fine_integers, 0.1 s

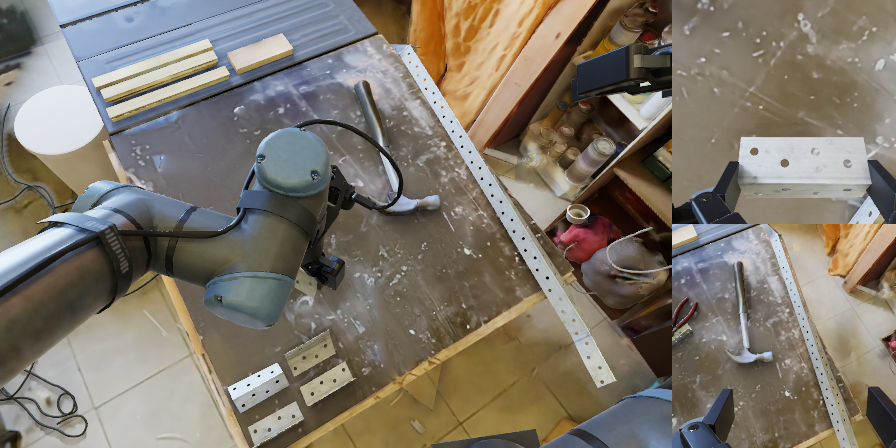R 369 -347 439, 49 -1 -87, -2 -100 -1, 87. L 353 -27 75, 0 0 -100, -61 -79 0, 83. Camera 91 -13 779, 43 -11 -90, -13 -99 6
36894,-34680,43903,-30379,365,-7979,8742,35286,-2708,7474,-29726,10156,-23,8336

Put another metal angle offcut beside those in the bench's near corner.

36894,-34680,43906,-30379,364,-7980,8756,30584,2074,7429,-31306,2524,-13,4258
